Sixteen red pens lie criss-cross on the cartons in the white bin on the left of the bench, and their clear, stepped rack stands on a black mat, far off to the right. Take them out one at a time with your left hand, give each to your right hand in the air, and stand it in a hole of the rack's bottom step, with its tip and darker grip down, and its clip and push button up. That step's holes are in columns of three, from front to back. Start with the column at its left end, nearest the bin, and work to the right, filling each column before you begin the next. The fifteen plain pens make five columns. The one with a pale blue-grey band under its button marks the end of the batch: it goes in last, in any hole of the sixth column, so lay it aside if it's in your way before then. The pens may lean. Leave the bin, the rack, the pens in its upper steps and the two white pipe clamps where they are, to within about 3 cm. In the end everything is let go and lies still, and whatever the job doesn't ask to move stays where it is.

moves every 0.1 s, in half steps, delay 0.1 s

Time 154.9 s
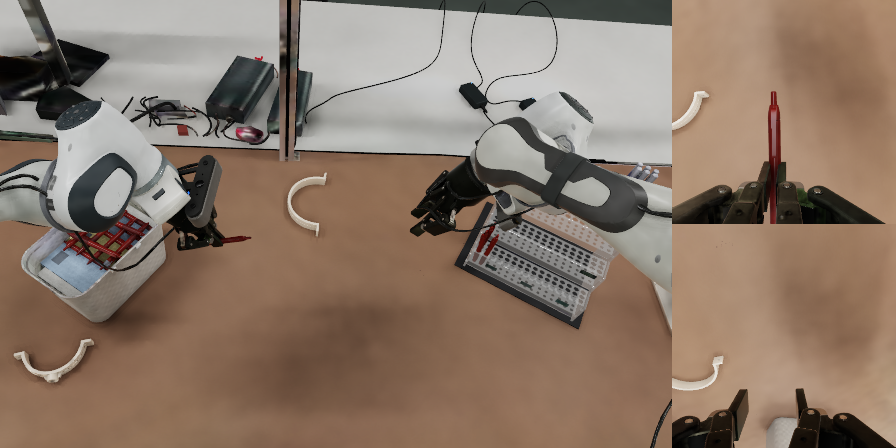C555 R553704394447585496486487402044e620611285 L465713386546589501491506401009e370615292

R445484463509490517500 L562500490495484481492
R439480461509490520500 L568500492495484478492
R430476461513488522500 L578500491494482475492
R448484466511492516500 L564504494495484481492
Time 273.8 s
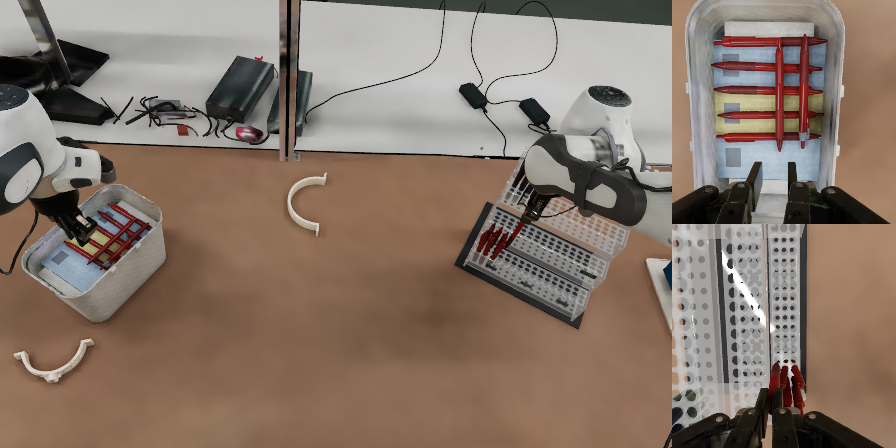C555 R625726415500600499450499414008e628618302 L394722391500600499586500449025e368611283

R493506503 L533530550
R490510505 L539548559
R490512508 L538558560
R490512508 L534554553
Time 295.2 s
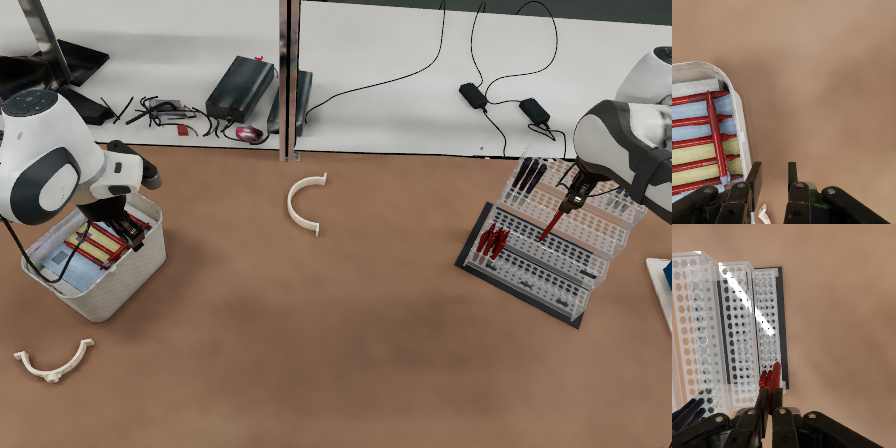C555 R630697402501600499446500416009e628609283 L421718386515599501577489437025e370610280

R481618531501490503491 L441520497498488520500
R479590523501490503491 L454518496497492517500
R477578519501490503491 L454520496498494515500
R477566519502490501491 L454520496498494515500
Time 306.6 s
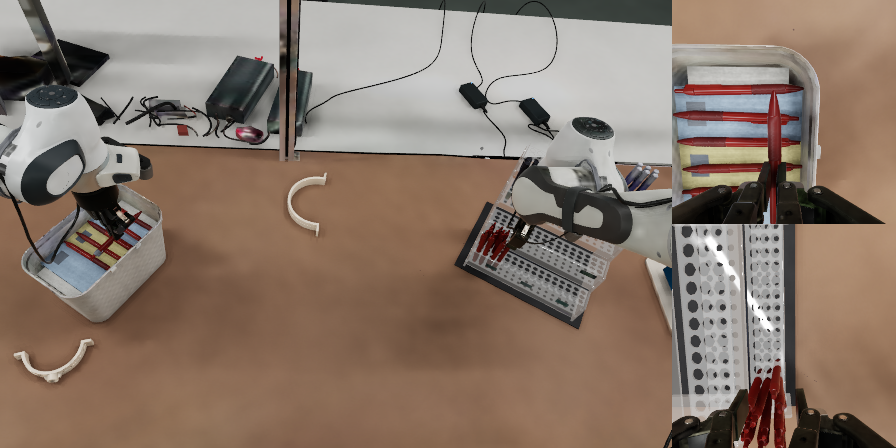C555 R622738410500600499450500414044e628618302 L408727399503600497585496448009e367617296

R498488496 L577448476500498493492
R498482496 L596466469499498495492
R497482498 L578484475499498495492
R497476498 L579492473
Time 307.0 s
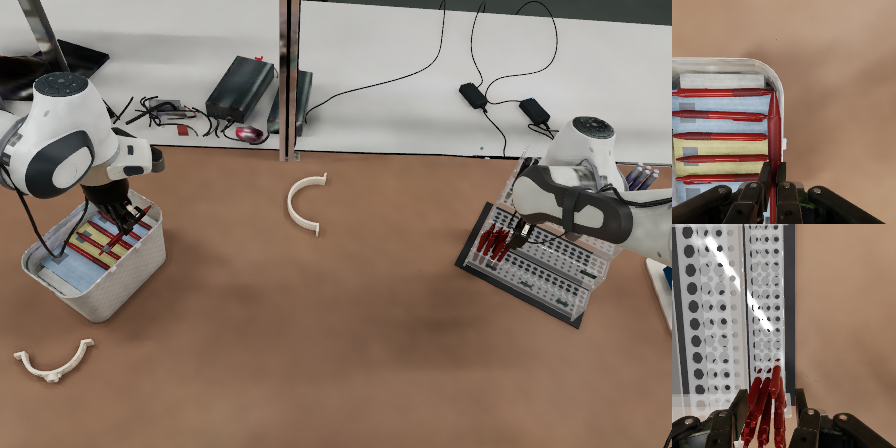C555 R622737410500600499450500414044e628618301 L419720395502600498586497448009e369615292

R494472499 L580496471
R492470498 L588498466498500496492
R492474498 L572498473
R489472498 L576502471
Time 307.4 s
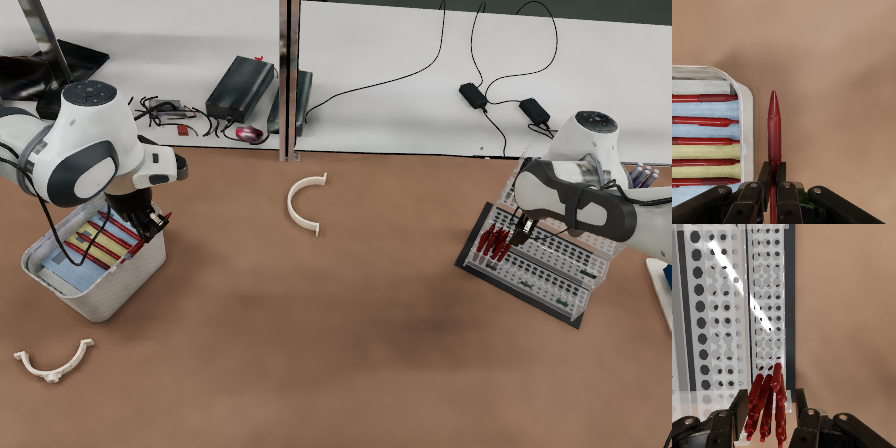C555 R622734410500600499450500414044e627618300 L430720390503600498586497448009e372615291

R488472497 L578504472
R487468499 L586506470501498498492
R487474499 L570508477
R484472500 L565530481
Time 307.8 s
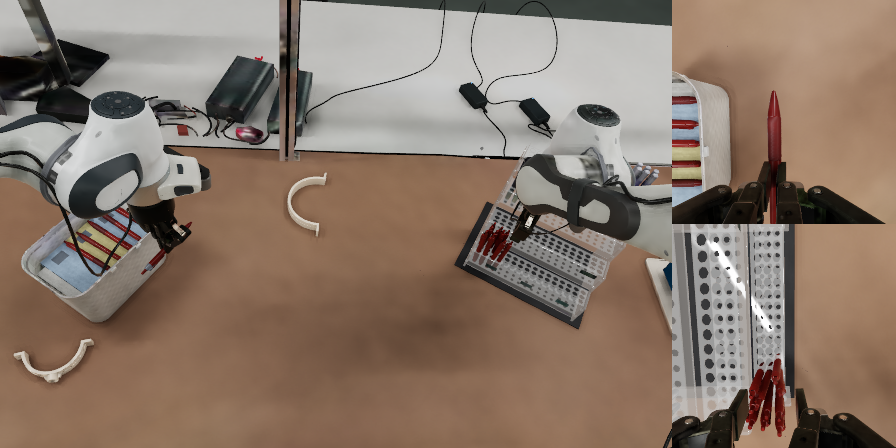C555 R622730410500600499450500413044e627617299 L439720385503600498586496449009e374615291

R481472500 L561552488
R478470501 L563570491503502499492
R476468502 L557592499
R473468502 L548604506503502499492
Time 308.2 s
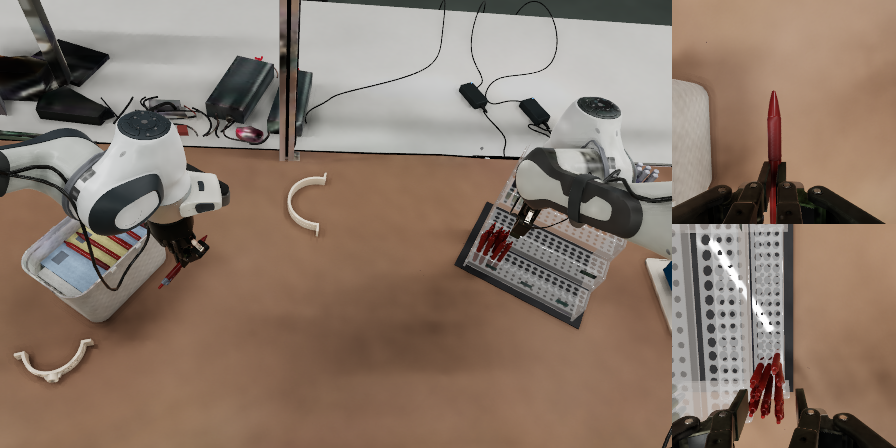C555 R620726411501600499450500413044e627616298 L447726380501600498586498449009e377616292

R472470504 L538612511
R477478503 L526586515
R475480503 L519586519
R473480502 L515588521
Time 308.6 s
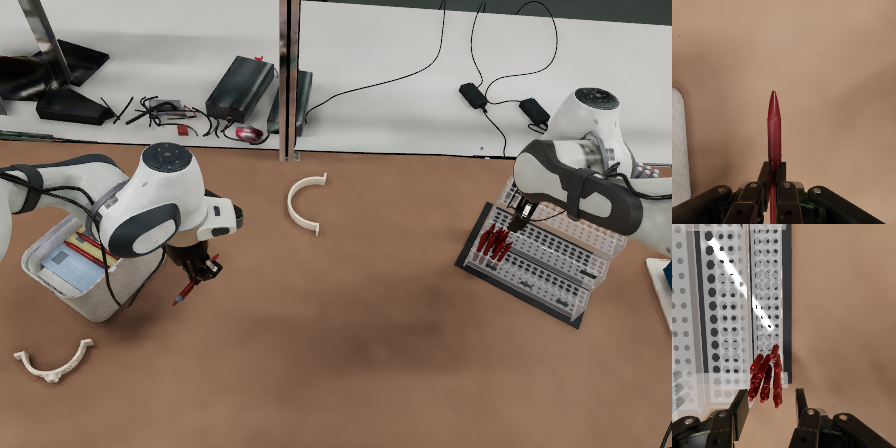C555 R617723411501600500450500413044e626616298 L450739378501600497586498449009e379620298

R470478503 L514596520504500500492
R473482502 L514580515
R472480504 L518586513
R469480505 L517592515
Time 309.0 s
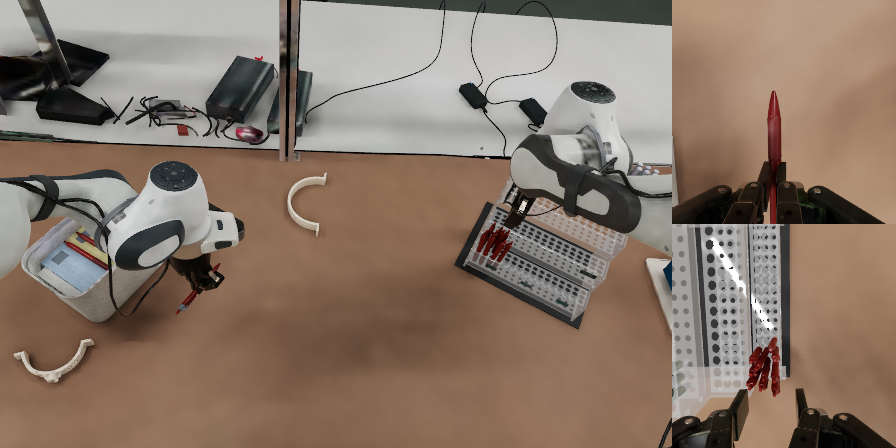C555 R615721412501600500450500413044e625616298 L449749379499600498586499449009e380624303

R466480505 L516594516
R464480506 L514594515
R465480507 L515586514
R468484506 L515574514
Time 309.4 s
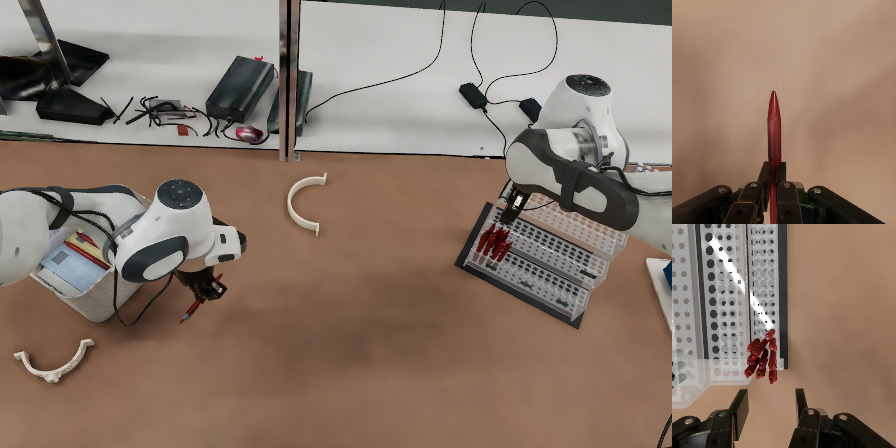C555 R610717413501600500450500414044e624616298 L450762379499600498586499449009e382629308

R475490506 L516552516
R478492505 L516544516
R480492507 L516538519
R479492508 L516536519
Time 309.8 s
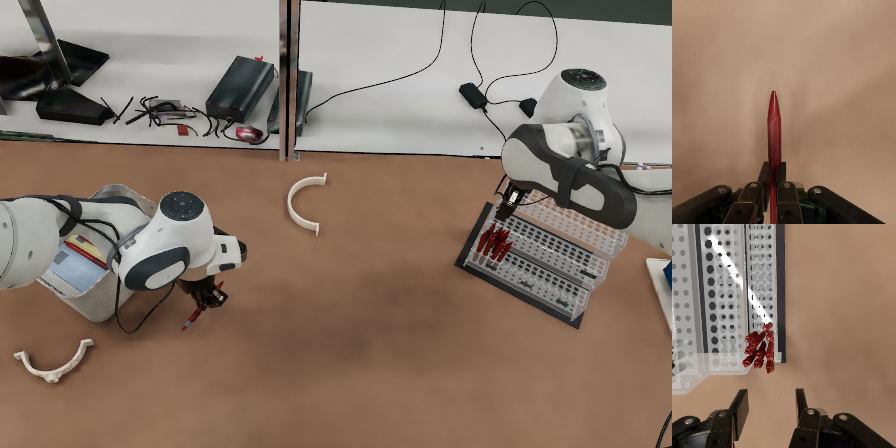C555 R608715413500600500450500414044e624616298 L450767378499600498586499449009e383632310

R477492507 L516538519
R480496507 L516534519
R480498507 L516534519
R479498508 L516534519
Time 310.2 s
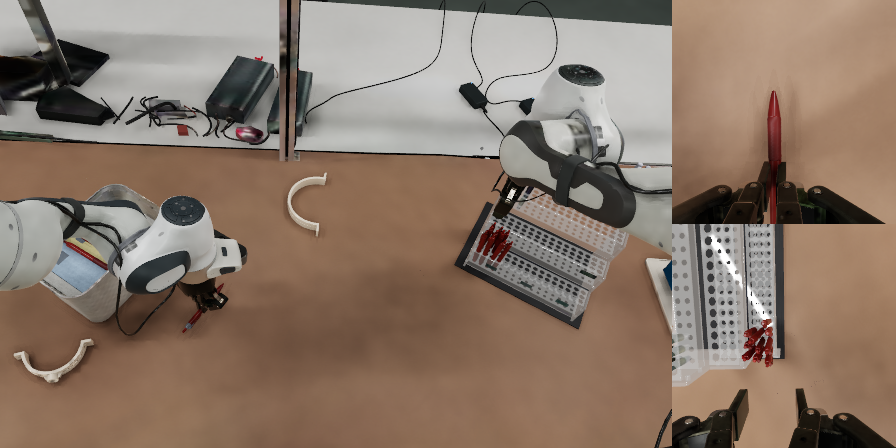C555 R607714413500600500450500414044e623616298 L450770378499600498586499449009e383633311

R478496510 L515536521
R480498509 L515534521
R483500509 L517528522
R488504509 L518524520
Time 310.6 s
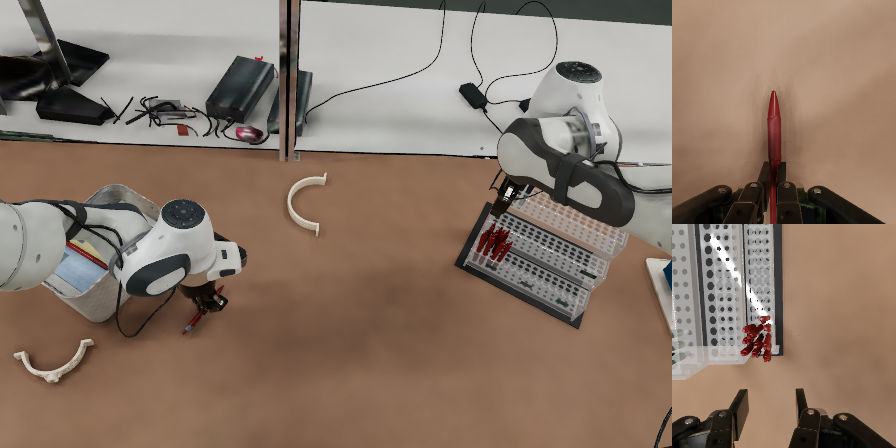C555 R605713414500600500450500414044e623616298 L449772378499600498586499449009e384634312

R490506508 L518520520
R490506508 L518518520
R490506508 L515518521
R490506508 L515518518
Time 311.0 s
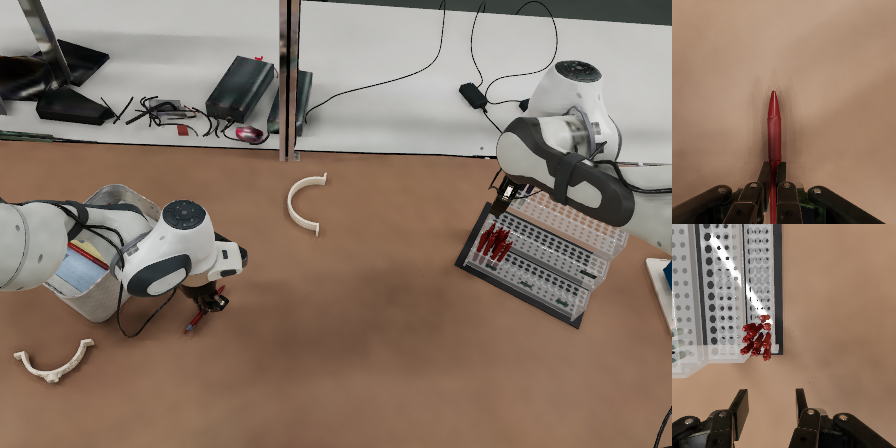C555 R604712414500600500450500414044e623616298 L450773379500600499586499449009e384635313

R493506508 L512514512
R496506507 L506508506
R500504504
hold
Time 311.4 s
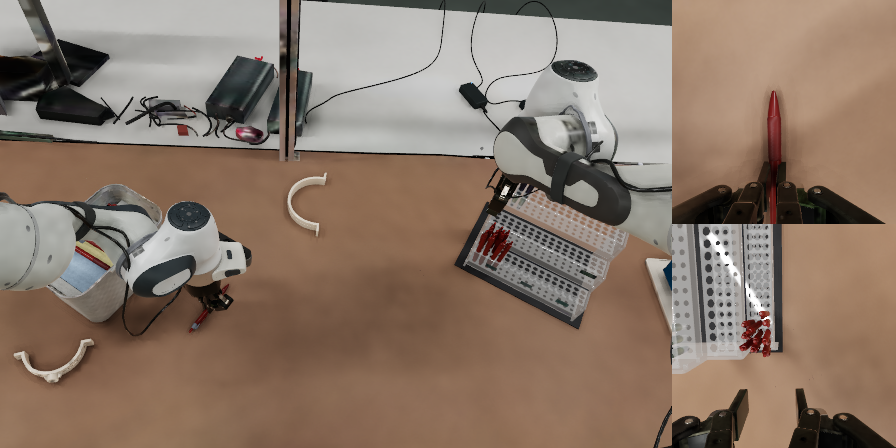C555 R603713415500600500450500413044e623617299 L452775381501600499586499449009e385637314

L497498498
L497498498
R498498496 L497498498
R498498496 L497498498
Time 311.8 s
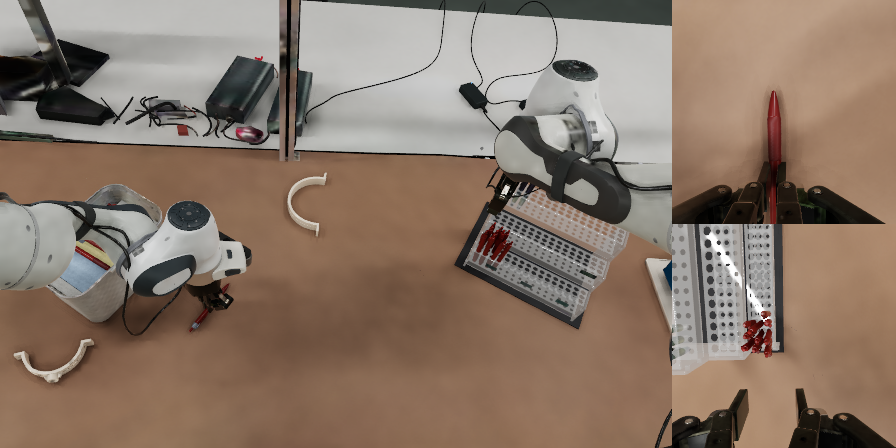C555 R604713415500600500450499414044e623617299 L452775381500600499586499449009e385637314

R498498496 L498498496
L498498496
L498498496
L498498496
L498498496
L498498496502500501516
L498498496502500501516
L498498496502500501516
L499498497500500500506
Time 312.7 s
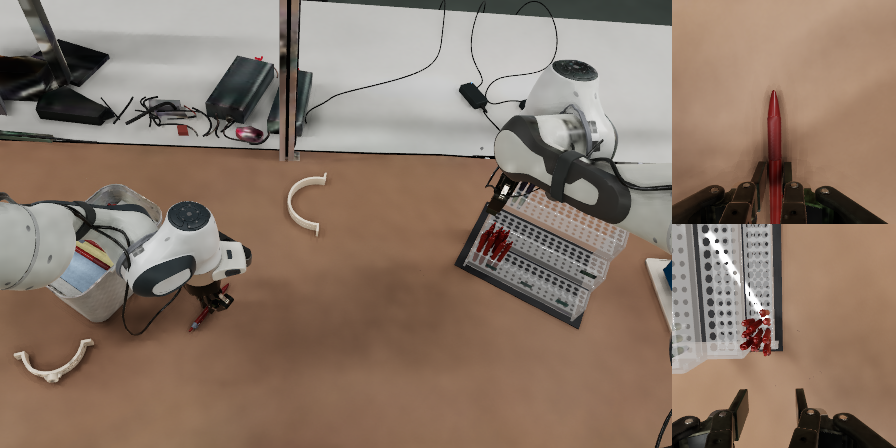C555 R603713415499600499449499414044e623617299 L452775381500600500586500449021e385637314

L499496497
L498496499
L498496499
L498496499
L498496499
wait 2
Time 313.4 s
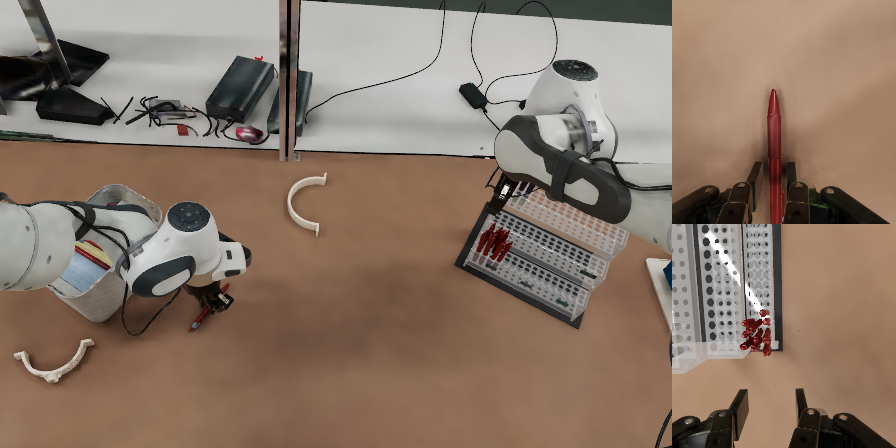C555 R603713415499600499449499414044e623617299 L452775381500600500586500449024e385636314

L500472500
L500446500
L499408497500490500500
L498380492497478501500
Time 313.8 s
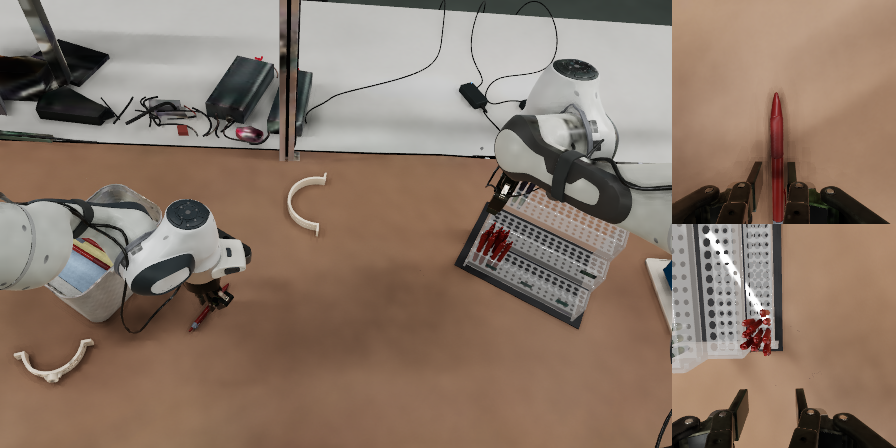C555 R603713415499600500450499414044e623617299 L452770383500600502586501449024e385633311

L498374485496464500500
L496380484494454499500
L495394481494450499500
L497406482492448498500
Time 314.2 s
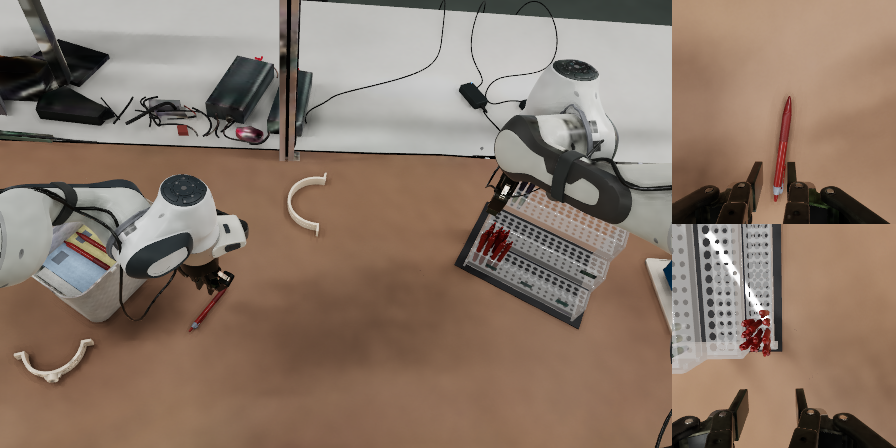C555 R603713415499600499450499414044e623617299 L452751383499600504595502467024e383626304

L500412481492448498500
L503414483492446498500
L507412485492446498500
L510408487492446498500
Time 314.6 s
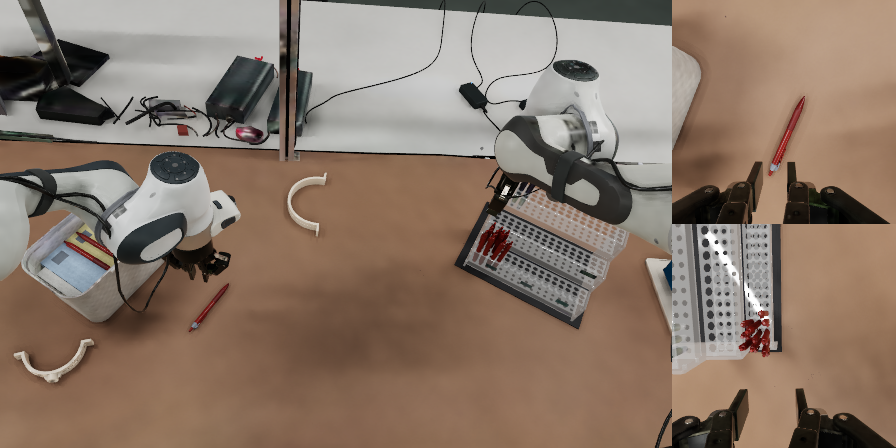C555 R603713414499600499450499414044e623617299 L450740382499600504600501491024e382621297

L506406494493448496500
L502406501493448496500
L481426516491448495500
L462446528491446495500
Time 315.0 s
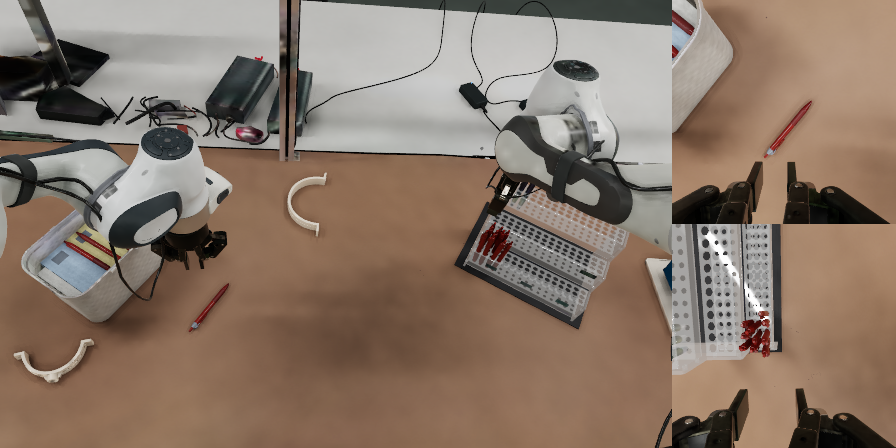C555 R604713414499600499450499414044e623617299 L449724382498600504598501522024e381617291

L447472541491446495500
L442492547491446495500
L442504547491448495500
L442510547490448494500
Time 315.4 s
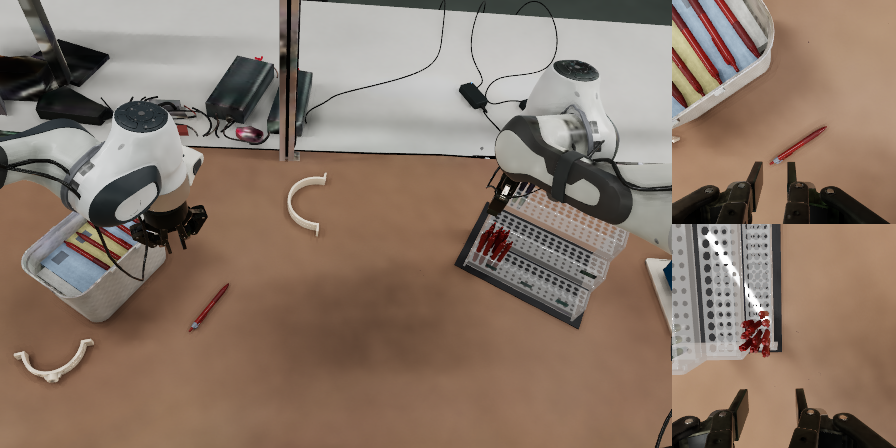C555 R604713414499600499450499414044e623617299 L439721388498600504589500545024e379616290

L445512549491448492500
L446514551491448492500
L452518553491450492500
L460520551492456493500
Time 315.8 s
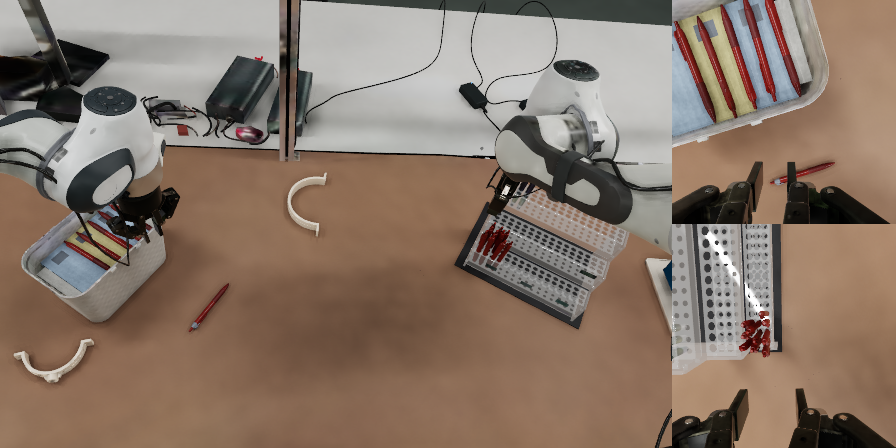C555 R604713414499600499450499414044e623617299 L425722395497600504572499570024e377616292

L472520546492462493500
L482518541492474493500
L491516534493482491500
L496514530492488490500
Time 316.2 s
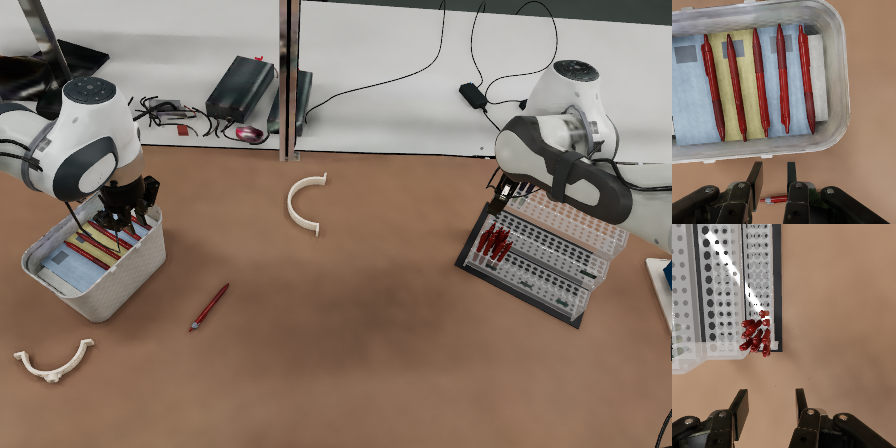C555 R604713415499600500450499414044e623617299 L418723400496600503560499580024e376617294

L500514528493492491500
L501514526492494493500
L503514525492494493500
L504514524492494493500
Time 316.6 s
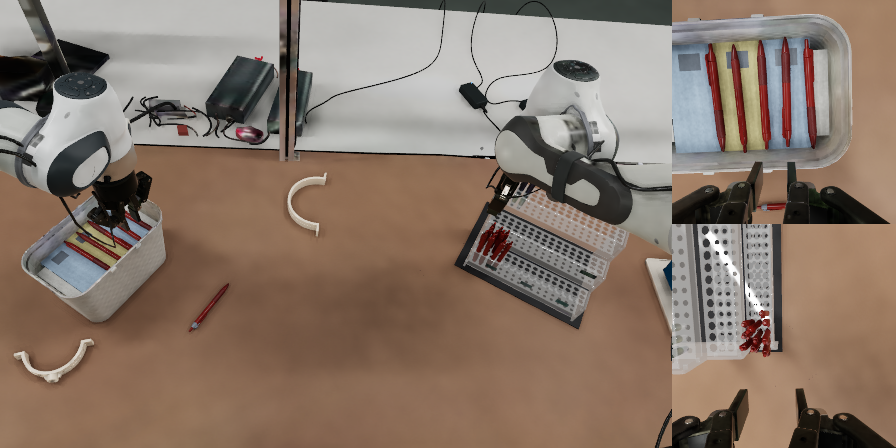C555 R603713415499600500450499414044e623617299 L415723402497600503557499582024e375618295

L504514524492494493500
L507512520492496493500
L510512518492498493500
L514512515492498493500
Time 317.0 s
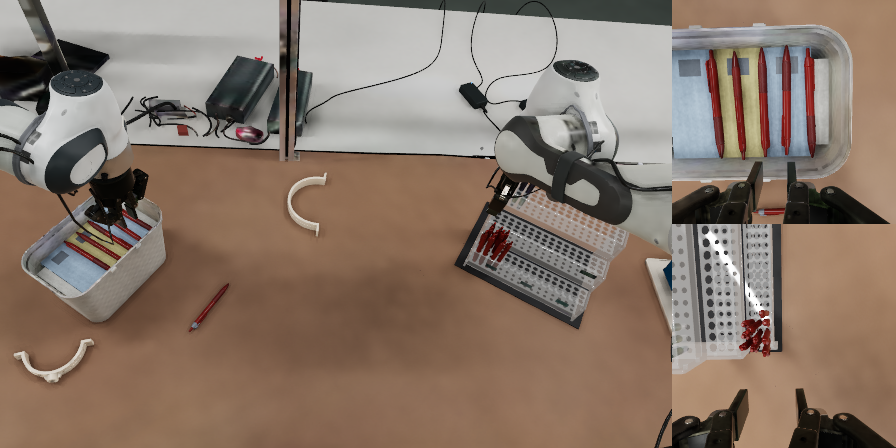C555 R603713415499600500450499414044e623617299 L413724404497600503555499584024e375618296

L516510512492500493500
L516510512492500493500
L516510512492500493500
L514508511494500494500
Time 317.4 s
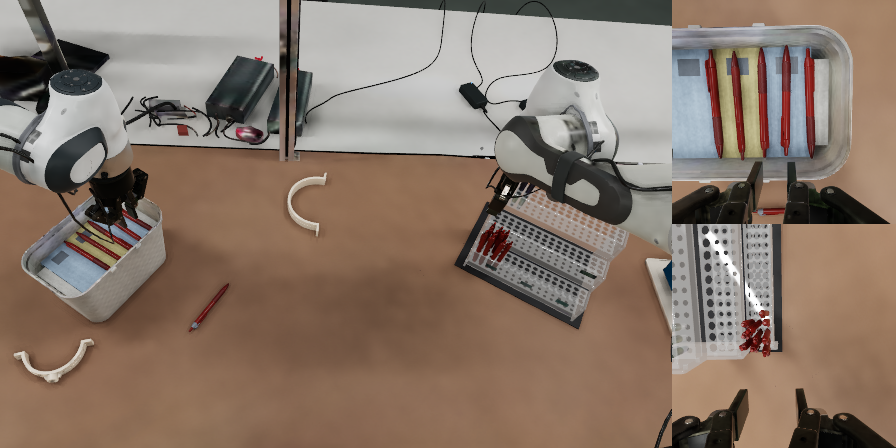C555 R603713415499600500450499414044e623617299 L414725404498600502554500584024e375619297

L512504512496502495500
L507500509
L504496505
L501494498
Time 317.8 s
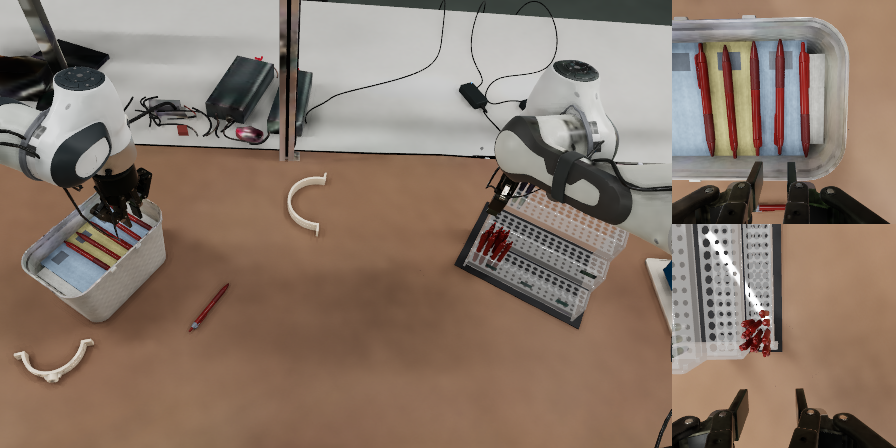C555 R603713415499600500450499414044e623617299 L415726406500600500554500584024e375621300

L500494496
L499496495
L499498495
L497498493
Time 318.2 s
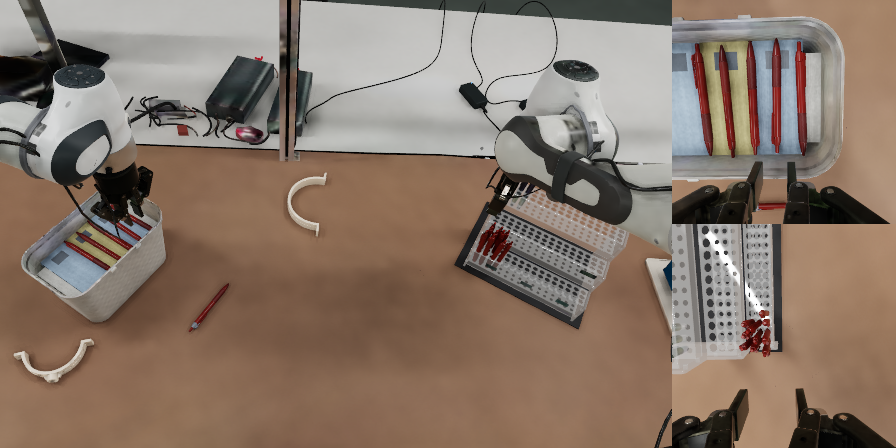C555 R603713415499600500450499414044e623617299 L416726406500600500555500584024e375621300

L497498493
L497498493
L497498493
L497498493
L473510510
L451524524
L448528529
L442546538
L452560541
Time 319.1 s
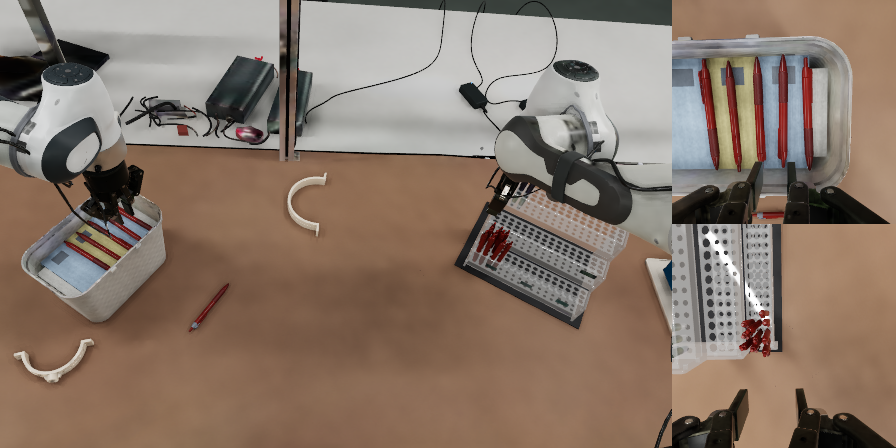C555 R603713415499600500450499414044e623617299 L410727407500600499555501584024e374621301

L466560540
L480566537
L491562534
L496556530
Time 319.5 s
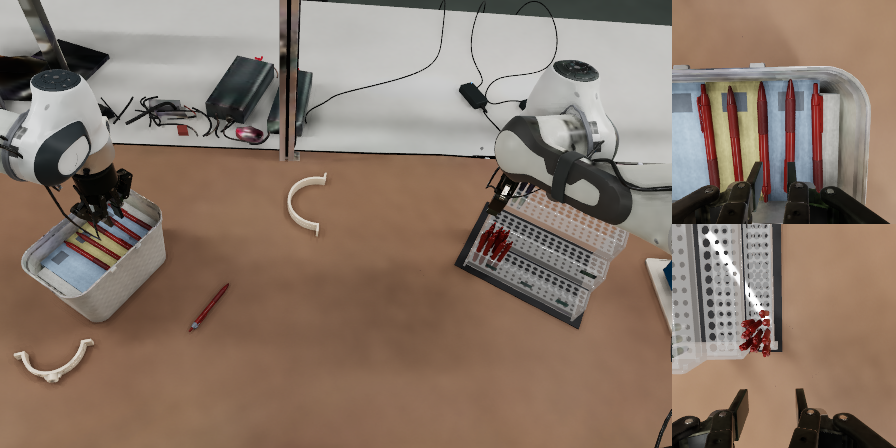C555 R603713415499600500450499414044e623617299 L403735410500600498554501584024e372624304

L500550528
L499542525
L500538523
L498534522
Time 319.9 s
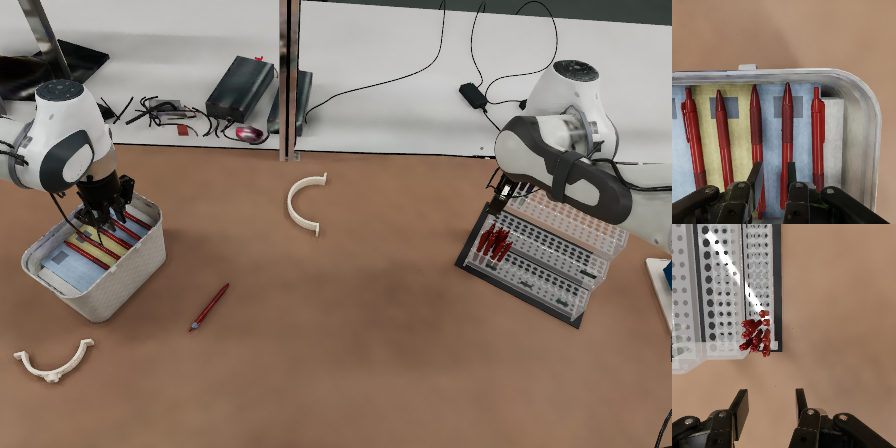C555 R603713415499600500450499414044e623617299 L403740411501600498554501584024e372626307

L498534522
L498534522
L498534520
L498530520
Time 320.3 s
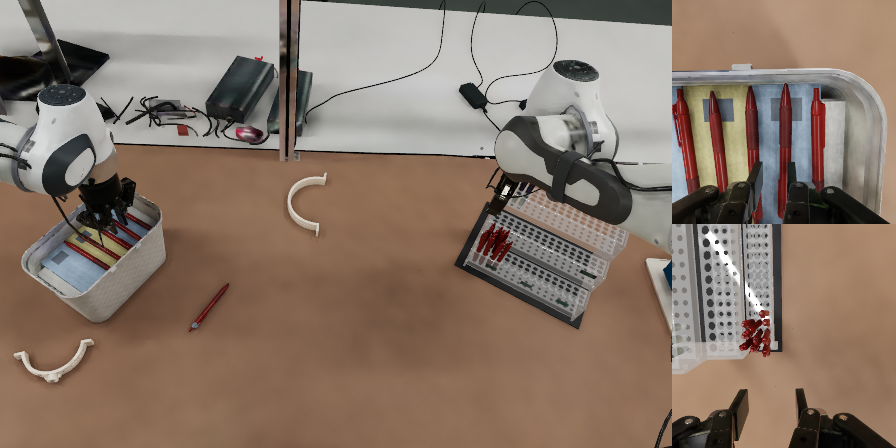C555 R603713415499600500450499414044e623617299 L403742411501600498554501584024e372627308

L498524520
L498520520
L498516520505502503500
L498516520505502503500
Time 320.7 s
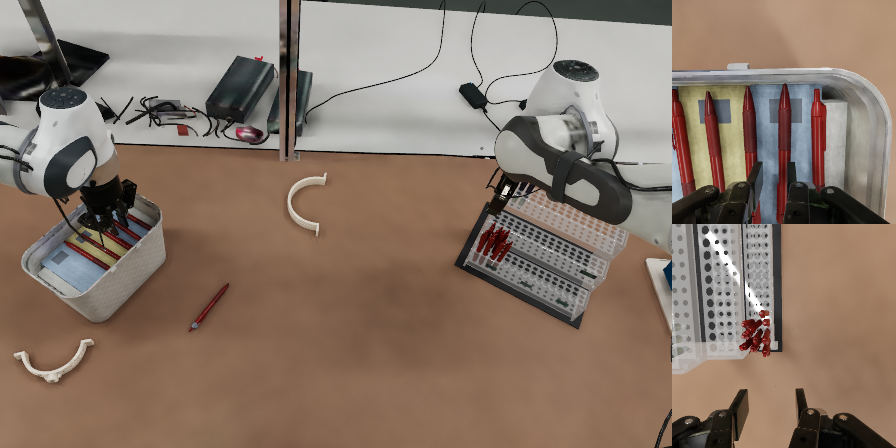C555 R603713415499600500450499414044e623617299 L403743411501600498554501584024e372627308

L499516518505502503500
L498514515
L497512512
L498506508
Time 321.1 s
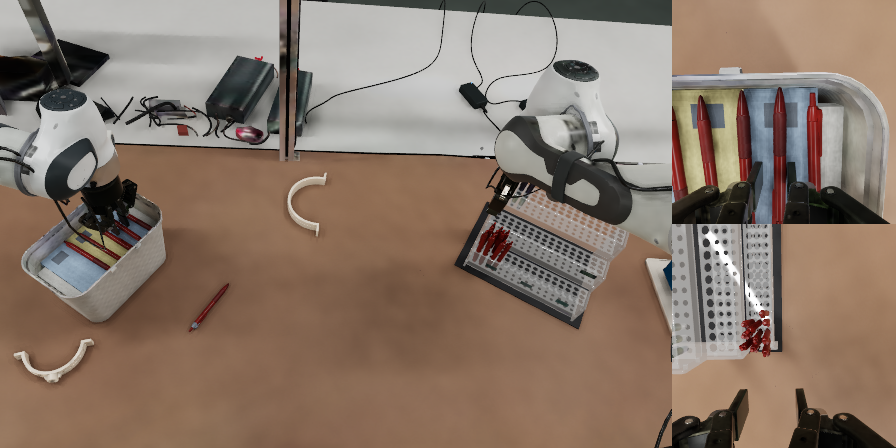C555 R603713415499600500450499414044e623617299 L403745412502600499554500584024e372628309

L499500506
L499496506
L500496504
L498498503
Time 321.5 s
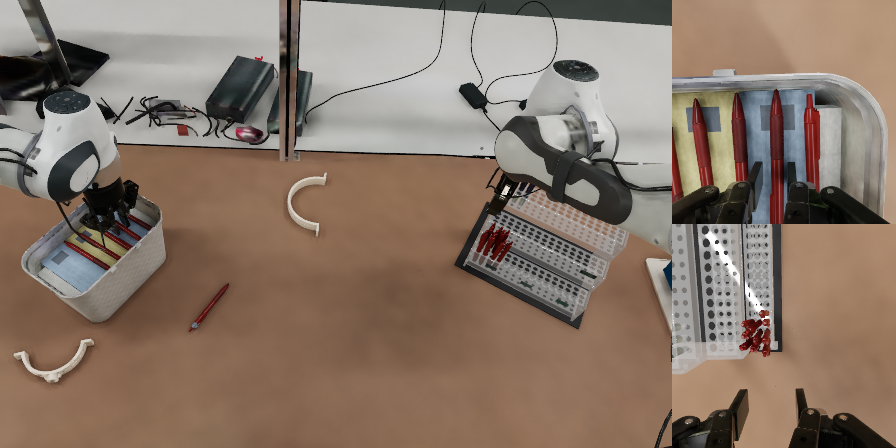C555 R603713415499600500450499414044e623617299 L403745413500600500556500583024e373628309

hold
hold
hold
hold
R477496491 L501498498500498500476
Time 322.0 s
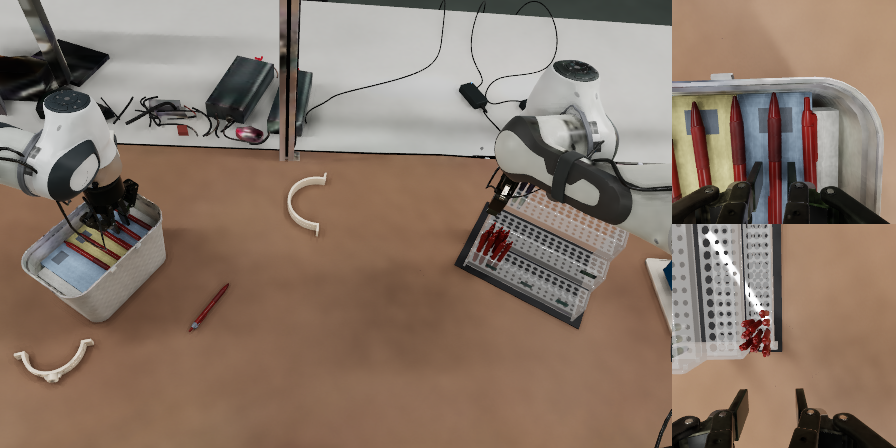C555 R603713415499600500450499414044e623617299 L403745414500600500556500583024e373629309

R456490480500498504500 L501498498500498500476
R431482470500494512500 L501498498500498500478
R417476459499490518500 L501498498500500500491
R438476463501490514500 L501498498500500500492
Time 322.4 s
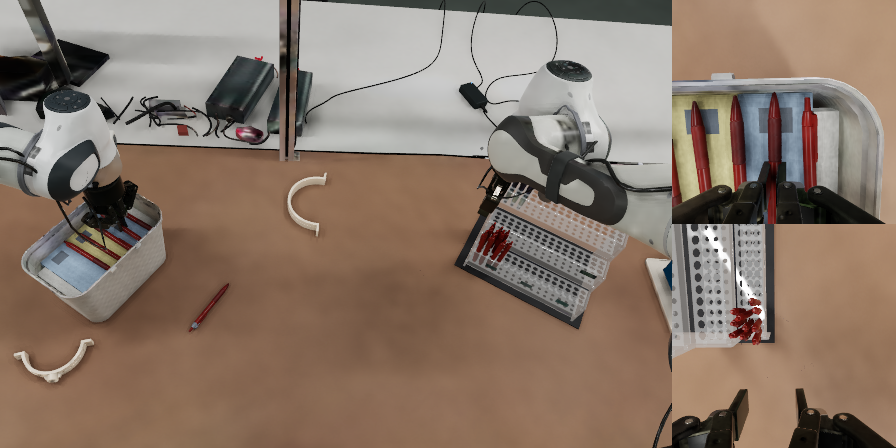C555 R597713413496600499451497413044e622616298 L403745414500600500555500584009e373629309

R445476460501488514500 L501468498500500500492
R446476458501486517500 L501438498
R449478460501486517500 L500426496
R447478461503486518500 L504408489
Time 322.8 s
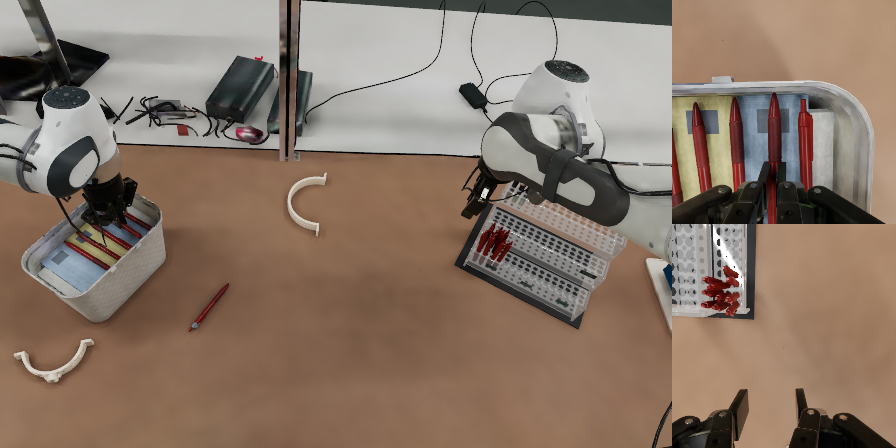C555 R586710409487599498457493410044e621615296 L403742415500600501555499584009e373628309

R445478460503486518500 L510400483
R443478459502486520500 L514398480
R443478459504486521500 L538412472498494492492
R443478459505488519500 L562430463497490486492
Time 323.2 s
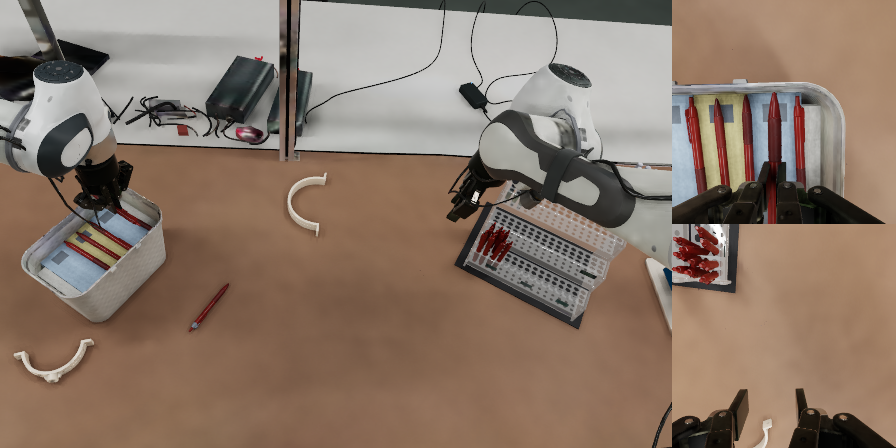C555 R577707405476597498465489407044e621614293 L404729415499600502555499584009e373625305

R446478458505488519500 L581446455497488482492
R446478458505488519500 L594462449496484476492
R444478457505486519500 L598470445495482474492
R446478458505486519500 L596476441494480471492
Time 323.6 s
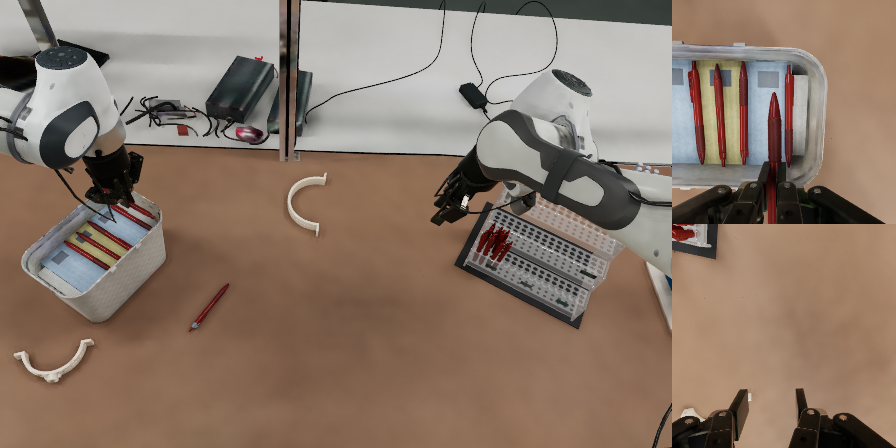C555 R566705401464593497473487405044e621612289 L416720411506600502548496588009e374622301

R445478460508488519500 L594482440494480471492
R445478460508488519500 L593484442497478470492
R443478459508488519500 L594486444499478471492
R444478457508488519500 L594486444497478470492
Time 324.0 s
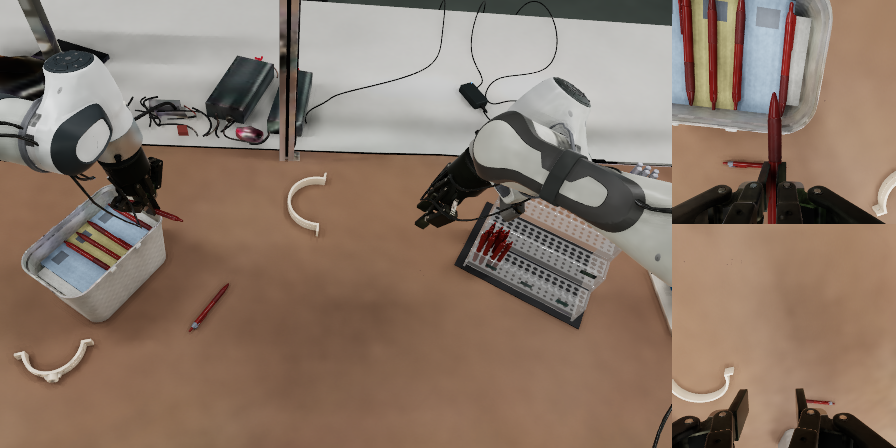C555 R556702397455589497480487403044e620611287 L430718405517598501539493592009e375620299

R443478459508488519500 L595484443497478470492
R443478459508488519500 L592484443497478470492
R441478458508488519500 L591484445496478472492
R440478459509488520500 L589484446496478472492
